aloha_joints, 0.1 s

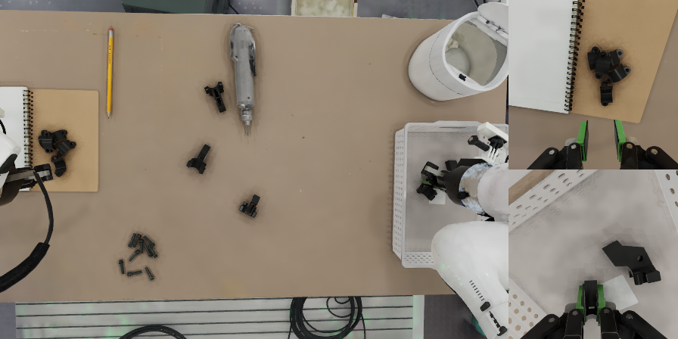R joints -1 2 -1 -137 0 140 30, 495 -428 21, 0 0 -100, -51 -86 0, 15. L joints -8 -2 3 -130 0 129 -16, 512 357 89, 0 -1 -100, 20 -98 1, 31. Camera 557 -4 803, -5 -6 -100, 0 -100 6
[-0.148, -0.031, 0.044, -2.266, 0.002, 2.246, -0.280, 0.37, -0.015, 0.042, -0.009, -2.397, 0.003, 2.444, 0.532, 0.18]

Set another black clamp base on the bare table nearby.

[-0.148, -0.031, 0.044, -2.266, 0.002, 2.246, -0.280, 0.38, -0.016, 0.006, -0.009, -2.384, 0.002, 2.396, 0.531, 0.00]
